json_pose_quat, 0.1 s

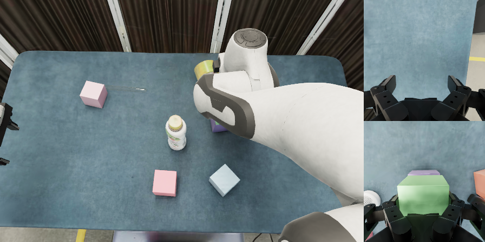R 567 -162 127, -1 0 -100, 15 -99 0, 68. L 387 430 246, -1 0 -100, -100 -1 1, 85. Camera 206 -26 869, 38 1 -92, 2 -100 0
{"right": {"position": [0.567, -0.162, 0.127], "rotation": [0.002, 0.997, 0.077, -0.006], "gripper": 0.068}, "left": {"position": [0.387, 0.430, 0.246], "rotation": [0.002, 0.709, -0.705, -0.005], "gripper": 0.085}}

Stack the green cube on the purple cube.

{"right": {"position": [0.568, -0.163, 0.120], "rotation": [0.001, 0.997, 0.078, -0.007], "gripper": 0.034}, "left": {"rotation": [0.001, 0.709, -0.705, -0.005]}}
